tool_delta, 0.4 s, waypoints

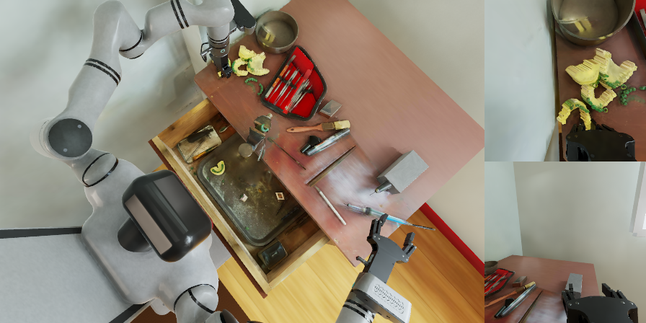R 352 663 -16, 59 26 76, 80 -3 -60, 64. L -68 830 480, -3 100 5, 61 6 -79, 18. Camera 842, 0 98 21, 100 0 0

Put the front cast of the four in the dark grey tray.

L482497467500500502482
